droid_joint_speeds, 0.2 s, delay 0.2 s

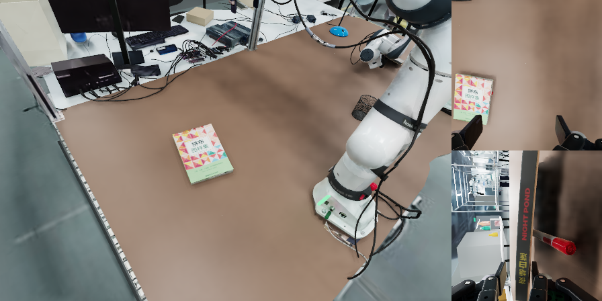R joints 11 35 9 -131 -79 97 -103, 455 -621 62, 15 -95 -26, -4 25 -97, 34. L joints -2 3 2 -89 -2 91 5, 567 528 463, -2 -4 -100, -7 -100 4, 88. Camera -56 1151 773, 46 -46 -76, -63 -77 8

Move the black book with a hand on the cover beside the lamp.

[0.02, 0.03, 0.00, 0.01, 0.01, 0.01, 0.03, 1.00, 0.00, 0.00, 0.00, 0.00, 0.00, 0.00, 0.00, 0.00]
